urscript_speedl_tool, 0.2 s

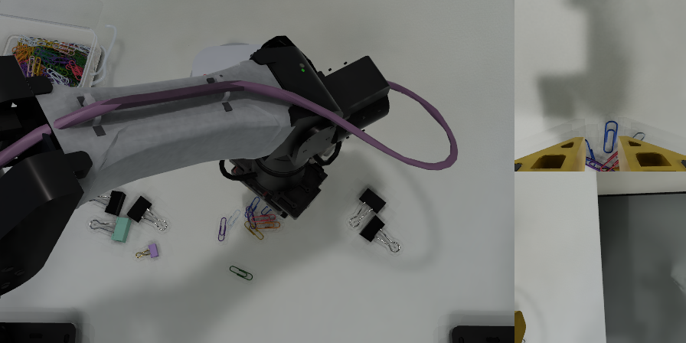R 357 381 277, 1 89 46, 100 -1 0, 94. L 10 667 193, -5 100 -3, 76 2 -65, 18. Camera 695, -1 95 31, 100 1 0

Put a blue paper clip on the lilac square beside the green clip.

speedl(in_tool([0.000, 0.000, 0.000, 0.00, 0.00, 0.00]), a=5) # right
rq_move(0) # right
speedl(in_tool([-0.004, 0.012, 0.008, 0.00, 0.01, 0.06]), a=5) # left
rq_move(209) # left
